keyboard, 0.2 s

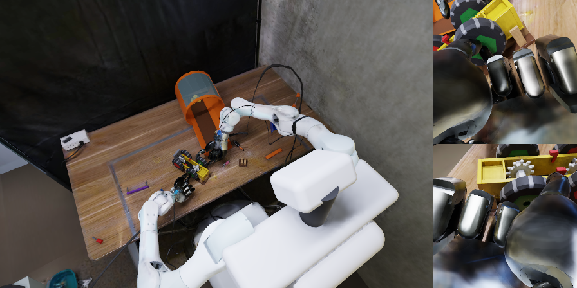R -78 1177 670, -86 38 -32, -48 -81 32, 68, tips 28 -120 247, 29 -206 248, 32 -137 143, 51 -142 133, 63 -143 118. L -135 1178 593, 56 0 83, 17 98 -11, 0, tips -35 161 228, -36 167 227, -17 148 143, 1 156 132, 19 160 122. Camera 1249, 0 83 55, 100 0 0

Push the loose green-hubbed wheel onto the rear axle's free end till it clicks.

R> a3 s5 x43
